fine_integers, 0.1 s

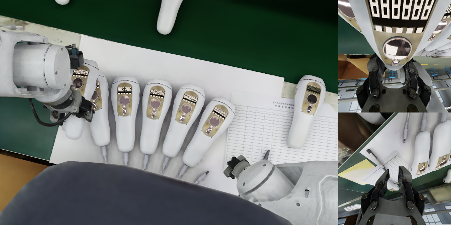R 229 -167 100, 12 7 -99, 53 84 12, 24. L 268 233 101, -18 -11 -98, 17 -98 8, 54. Camera 190 -10 974, 16 4 -99, 24 -97 0
22938,-16709,10025,8503,29150,1504,2375,26806,23327,10138,30218,2437,-2949,5414

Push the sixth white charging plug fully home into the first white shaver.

22925,-16715,10015,8507,29153,1507,2374,26913,20312,10249,30121,1608,-3141,4002
